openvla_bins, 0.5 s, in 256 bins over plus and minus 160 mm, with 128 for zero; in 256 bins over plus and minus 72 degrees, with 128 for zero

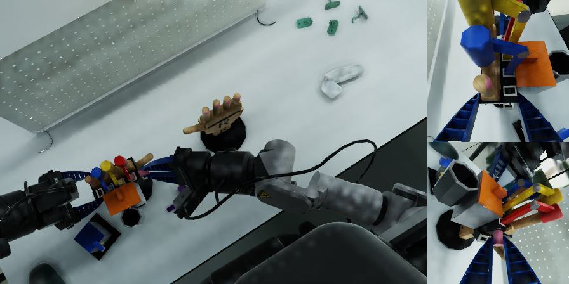R -142 63 904, -93 3 36, -27 -70 -66, 15. L -266 104 903, 64 -20 74, 44 88 -14, 54. Camera 1055, 0 -20 -98

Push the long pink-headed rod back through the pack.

132 128 127 128 128 128 158 128 128 128 128 128 128 113
